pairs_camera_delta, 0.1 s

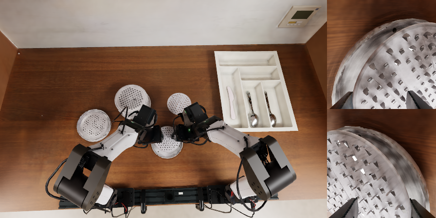R 60 125 907, -51 31 80, 86 15 49, 41. L -25 128 902, 42 28 86, 91 -20 -37, 43. Camera 931, 2 -36 -93

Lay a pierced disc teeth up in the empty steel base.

R: position x=-1 y=+11 z=+9 rotation rx=-2.2 ry=-0.5 rz=-0.1 grip=-1 | L: position x=+6 y=+11 z=+3 rotation rx=-2.1 ry=+2.0 rz=-0.3 grip=-1
